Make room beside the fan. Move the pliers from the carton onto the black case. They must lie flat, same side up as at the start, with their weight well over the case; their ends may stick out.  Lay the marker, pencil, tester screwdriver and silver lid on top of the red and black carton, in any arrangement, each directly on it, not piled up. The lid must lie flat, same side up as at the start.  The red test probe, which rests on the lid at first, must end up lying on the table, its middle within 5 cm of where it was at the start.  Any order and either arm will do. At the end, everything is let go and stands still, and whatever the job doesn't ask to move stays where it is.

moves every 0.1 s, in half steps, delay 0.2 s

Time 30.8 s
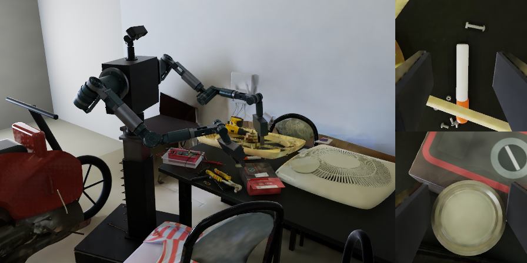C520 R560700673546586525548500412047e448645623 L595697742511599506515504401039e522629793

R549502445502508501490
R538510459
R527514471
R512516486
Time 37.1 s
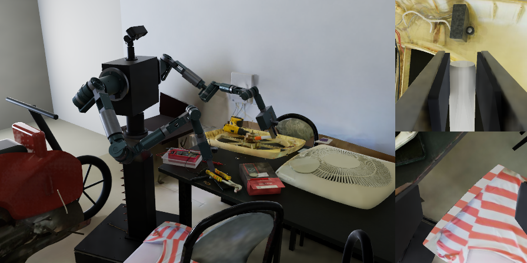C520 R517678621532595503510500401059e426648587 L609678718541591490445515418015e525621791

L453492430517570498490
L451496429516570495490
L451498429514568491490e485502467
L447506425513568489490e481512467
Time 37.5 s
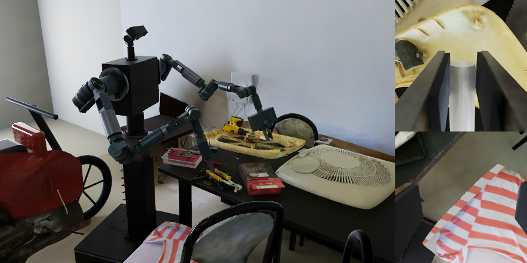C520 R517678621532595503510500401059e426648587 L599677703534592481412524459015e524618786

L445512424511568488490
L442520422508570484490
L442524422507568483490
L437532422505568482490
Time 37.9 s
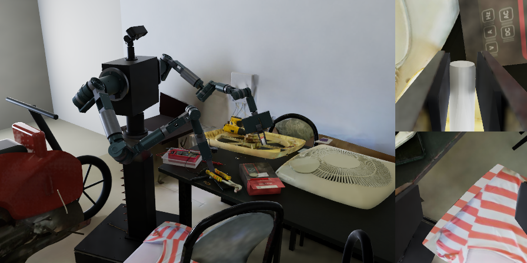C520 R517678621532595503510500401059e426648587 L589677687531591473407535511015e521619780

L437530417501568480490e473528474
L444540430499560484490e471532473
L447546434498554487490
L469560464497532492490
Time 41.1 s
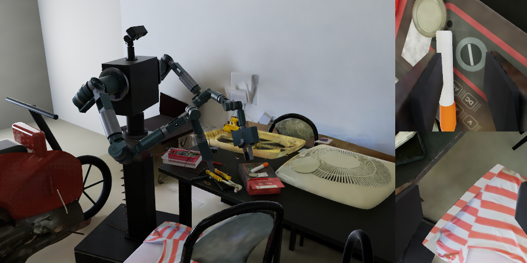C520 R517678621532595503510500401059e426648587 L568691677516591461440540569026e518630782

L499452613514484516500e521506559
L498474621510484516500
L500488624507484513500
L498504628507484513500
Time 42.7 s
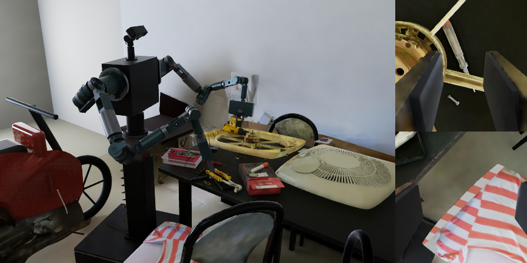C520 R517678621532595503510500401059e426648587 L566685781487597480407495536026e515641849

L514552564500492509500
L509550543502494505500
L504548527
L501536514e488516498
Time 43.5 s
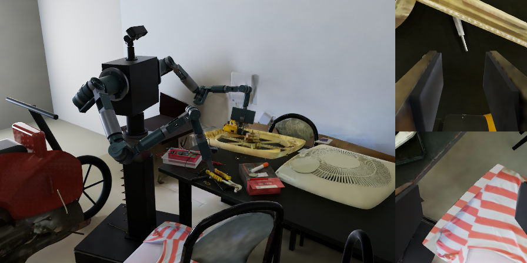C520 R517678621532595503510500401059e426648587 L569703800481596481405488529026e510644856

hold
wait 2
L493526496
L486554493
L482562491498500499500
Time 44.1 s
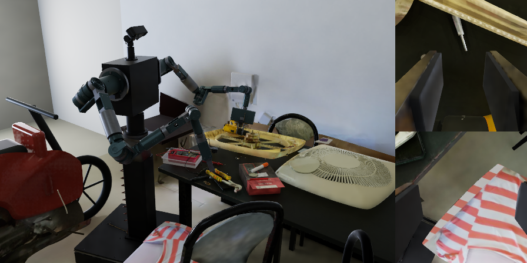C520 R517678621532595503510500401059e426648587 L570704800482596481405488529026e509644856

L485558490
L488542493
L491528495
L496514498
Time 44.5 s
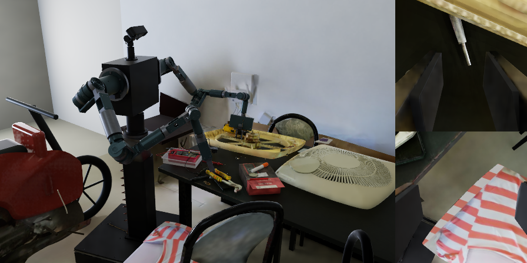C520 R517678621532595503510500401059e426648587 L567715798483596480405489529026e506648855

L500504500
hold
hold
hold
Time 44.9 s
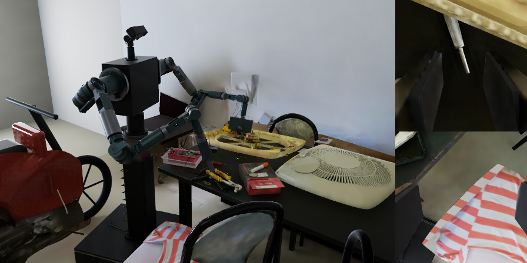C520 R517678621532595503510500401059e426648587 L566718797482596480405489529026e505650855

L497510501
L495518502
L495518502
L496514500
L497506501500500500495
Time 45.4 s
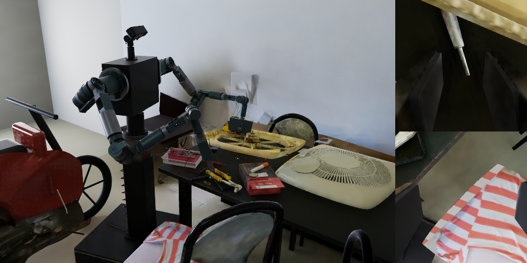C520 R517678621532595503510500401059e426648587 L566720798483596480405489529026e505650855

L500502500500500500495
L500502500502500501495
L500500500500500500495
L500500500500500500495
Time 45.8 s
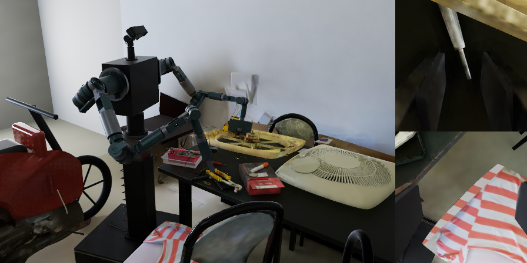C520 R517678621532595503510500401059e426648587 L566721797483596479405489529021e504651855

L499500502500500500495
L500500500500500500495
L500500500500500500495
L500500500500500500495
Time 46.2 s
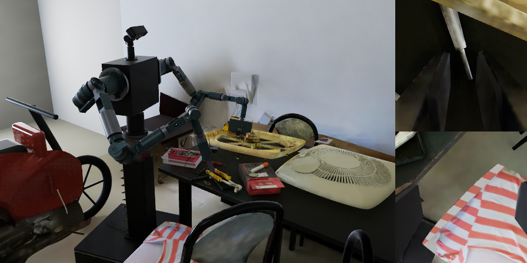C520 R517678621532595503510500401059e426648587 L566721797483596480405490529015e504651854

L500500500500500500495
L500500500500500500495
L500500500500500500495
hold
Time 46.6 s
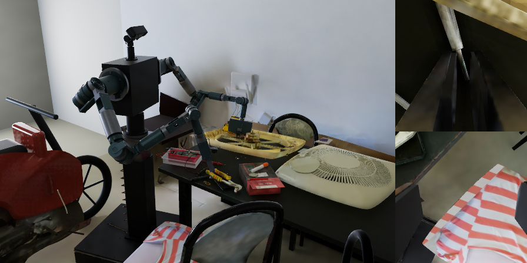C520 R517678621532595503510500401059e426648587 L566721797483596480405489529006e504651854

hold
hold
hold
hold
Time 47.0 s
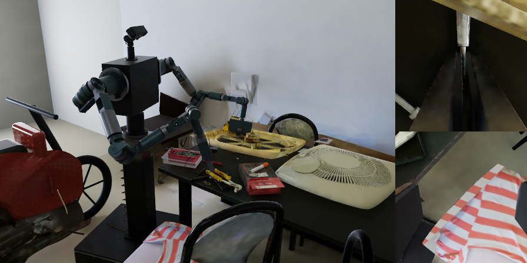C520 R517678621532595503510500401059e426648587 L566721797483596480405489529002e505650854

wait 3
L492496503503506506500
L486494506504510514500
L487494507506510514500
L488494505507510513500
L492496503504508509500
L495498502502506505500
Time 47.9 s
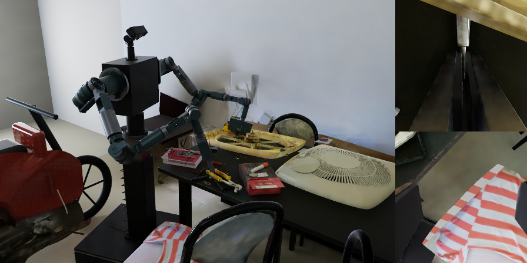C520 R517678621532595503510500401059e426648587 L563721799473595485408479534002e508649852

L497498501
hold
L500500500500500500511
L500500500500500500511
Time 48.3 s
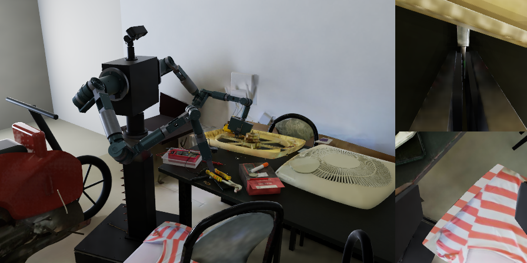C520 R517678621532595503510500401059e426648587 L562721800469594488410476537002e510648850

hold
hold
hold
hold
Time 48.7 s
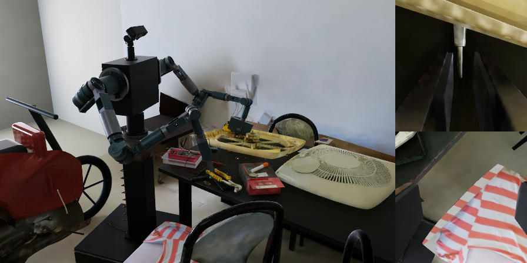C520 R517678621532595503510500401059e426648587 L562721800469594488410476537012e510647850

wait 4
L507482504501500503500
L515464506502500505500
L516450504500498500500
L514446503500498496500
L504442497498498483500
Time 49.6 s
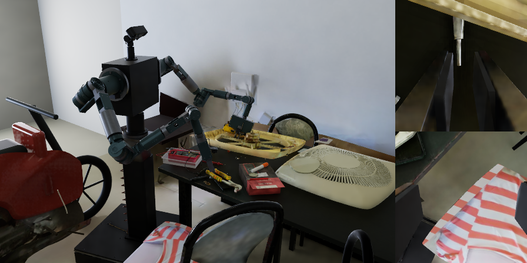C520 R517678621532595503510500401059e425648587 L563716800467594488411473537012e511645850

L499436493495496475500
L482460475494496472508
L473482452494498472508
L463500438494498472500
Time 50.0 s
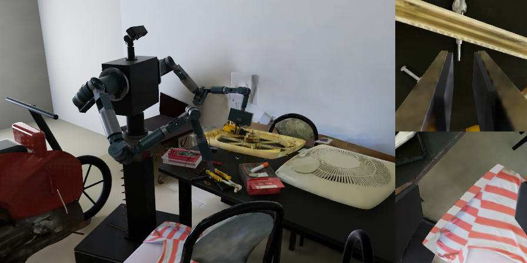C520 R517678621532595503510500401059e425648587 L564703798480597485407487535015e508645856

L460508429494498472500e450550501
L464530443495500479506e454548494
L476546456497500485506
L486548475498500490500
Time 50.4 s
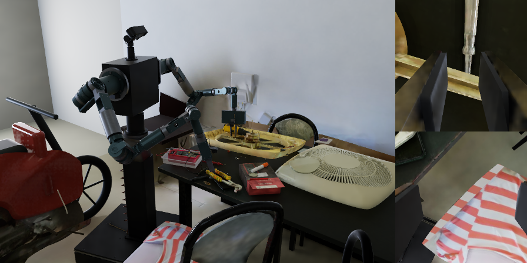C520 R517678621532595503510500401059e425648587 L558703786502598481406508533022e500653859

L492546489501502494500
L495536497
L496526500
L498512499
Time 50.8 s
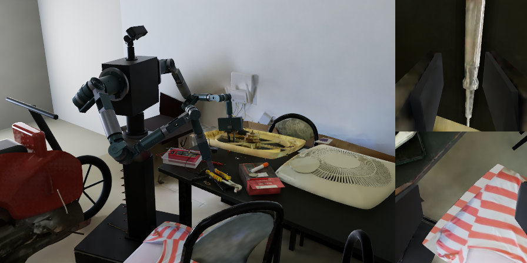C520 R517678621532595503510500401059e425648587 L556712781509598481407515534025e494658858

hold
hold
hold
hold
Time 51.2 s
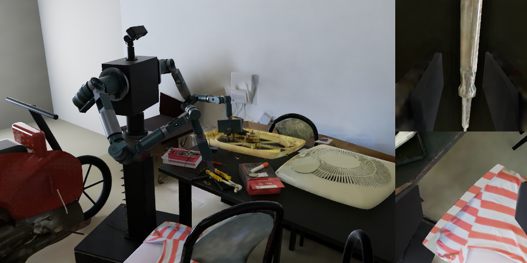C520 R517678621532595503510500401059e425648587 L555714781509598481407515534025e493659858

L500520500
L499540502501500503500
L496538503
L497526501
L498514499499500502480
L498504499499500502480
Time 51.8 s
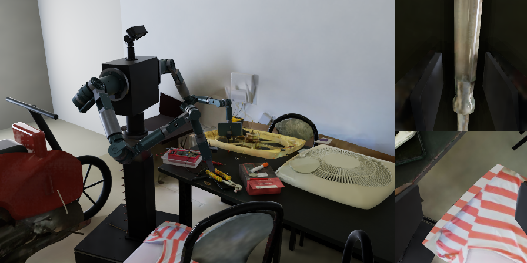C520 R517678621532595503510500401059e425648587 L555721781508598481407514534025e492660857

L500500500500502500494
L500500500500502500494
L500500500500500500494
hold
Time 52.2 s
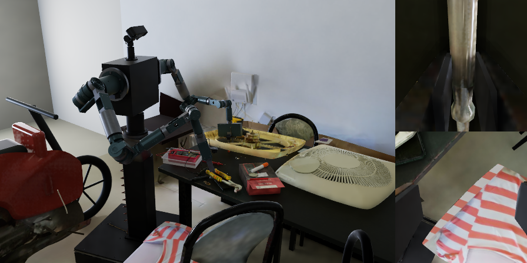C520 R517678621532595503510500401059e425648587 L555721781507598481407513534013e492660857

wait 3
L497482494489502503490
L491462486478504507490
L487456482464510513490
L480456478454516519490
L479454475453516521490
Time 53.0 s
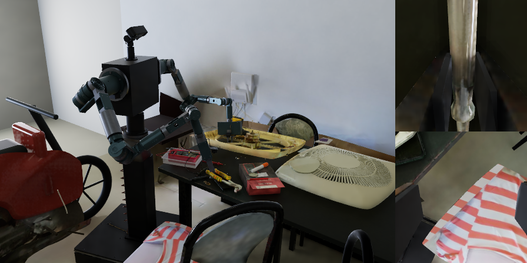C520 R517678621532595503510500401059e425648587 L553717778501595468408513536013e491659859

L478450468454518523490
L490442459477508510490
L502434449497498496490
L503428434508498489490
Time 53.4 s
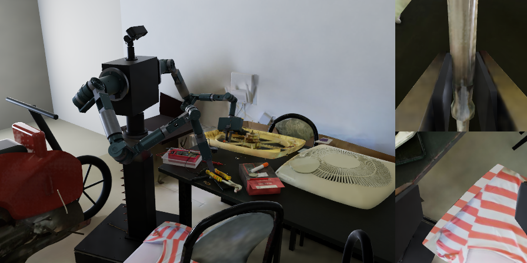C520 R517678621532595503510500401059e425648587 L548707772483579442410512543013e490658861

L505424426515496485490
L508434416515500485490e553494433
L513444407513504484490e558490415
L516456393510510485490
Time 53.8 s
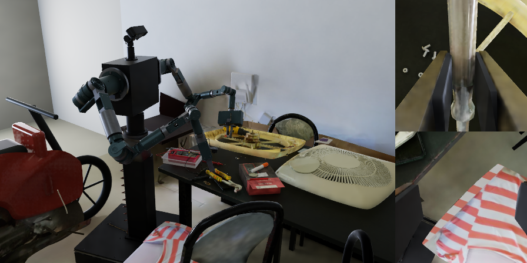C520 R517678621532595503510500401059e425648587 L549693758491584447411516542013e498657853

L520468389512514486490
L523472379513514484490
L525470375512516481490
L522476376509516482490
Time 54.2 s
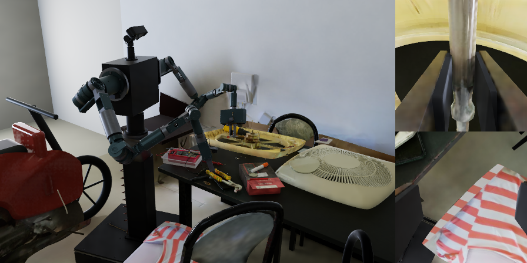C520 R517678621532595503510500401059e425648587 L553685736497590456416521550013e510652833

L525482375509516482490
L527494376507518483490
L528500374504518484490
L527512381501518485490
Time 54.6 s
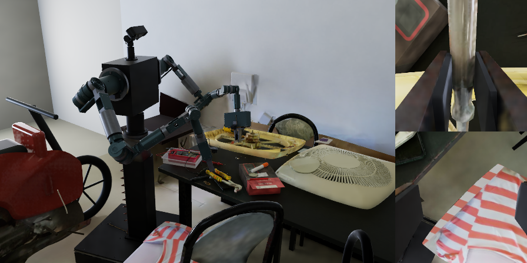C520 R517678621532595503510500401059e425648587 L559682710504593463426527561013e518643809

L527516381499520486490
L529532402498516490490
L528538420497512492490
L529552459500506496490
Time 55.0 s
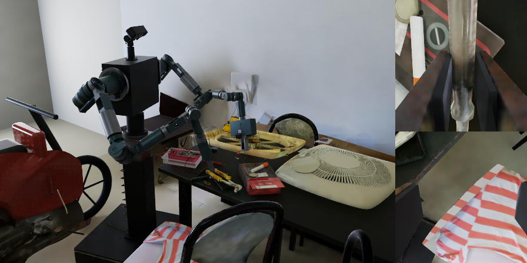C520 R517678621532595503510500401059e425648587 L565686685508592462438535571013e519633788

L528558485
L523552499
L518540500
L512526499e502480488
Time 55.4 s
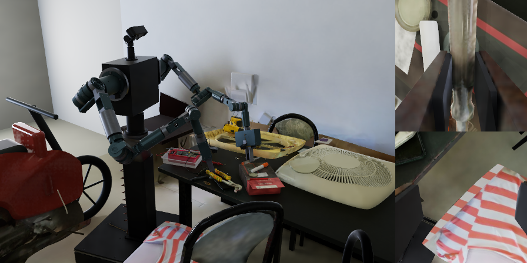C520 R517678621532595503510500401059e425648587 L571698677510592462443537573013e516627776

L507516499e504482493
L506506501
hold
hold
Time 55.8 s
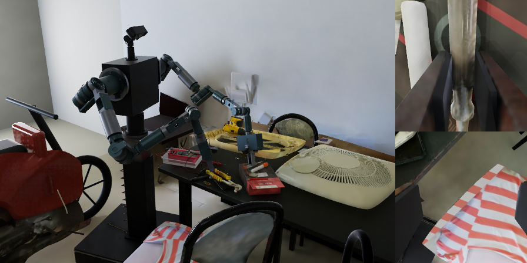C520 R517678621532595503510500401059e425648587 L573703677510592461442537573013e515624773

hold
L502500501500500500514
L500500500500500500511
hold
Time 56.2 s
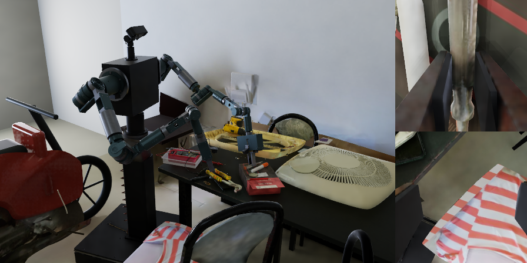C520 R517678621532595503510500401059e425648587 L574703678510592462442537573017e515624773

hold
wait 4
L497478510
L492454519
L485440512505498503500
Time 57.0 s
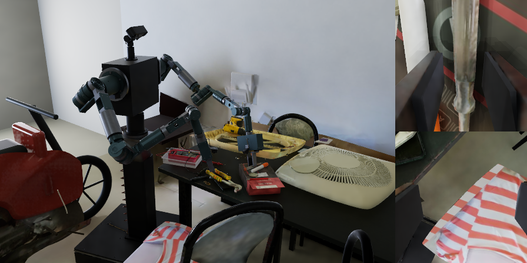C520 R517678621532595503510500401059e425648587 L573702677510592461442537573024e516624774

L474434502511494506500
L471428491511494506500
L469432486508494506500
L473442488508494506500
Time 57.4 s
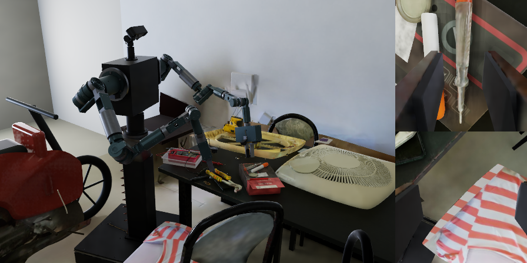C520 R517678621532595503510500401059e425648587 L569689680508594467439531573024e518622777

L480454492507496504500
L484464492505496503500
L489474492
L495486497
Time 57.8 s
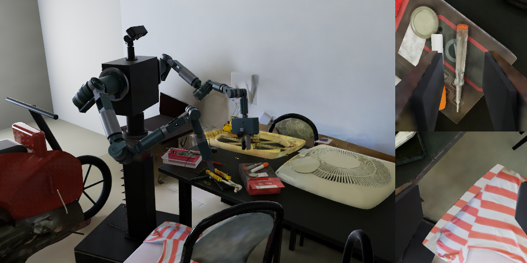C520 R517678621532595503510500401059e425648587 L564678678505596473435524572024e518615772

L500496500
hold
hold
hold
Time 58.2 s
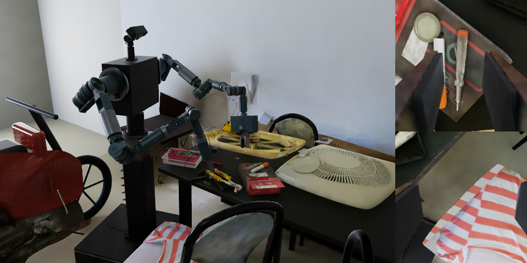C520 R517678621532595503510500401059e425648587 L563676677505596473435523572024e517613771

hold
hold
hold
hold
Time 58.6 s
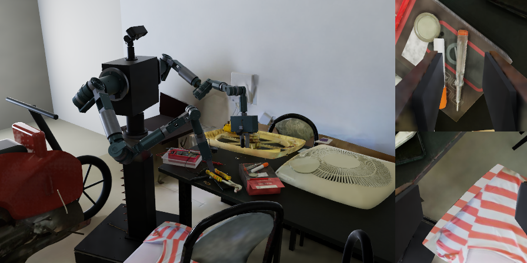C520 R517678621532595503510500401059e425648587 L563676677505596473435523572024e517613771

hold
hold
hold
hold
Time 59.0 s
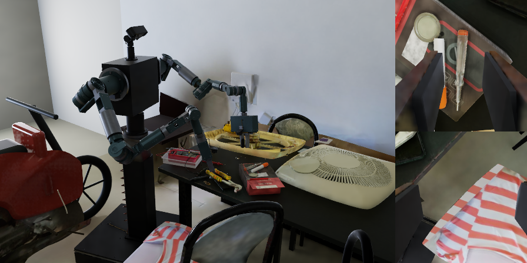C520 R517678621532595503510500401059e425648587 L563676677505596473435523572024e517613771

hold
hold
hold
hold
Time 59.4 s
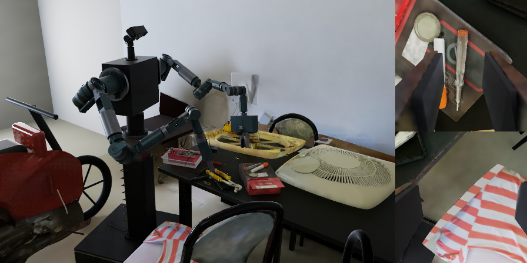C520 R517678621532595503510500401059e425648587 L563676677505596473435523572024e517613771

done
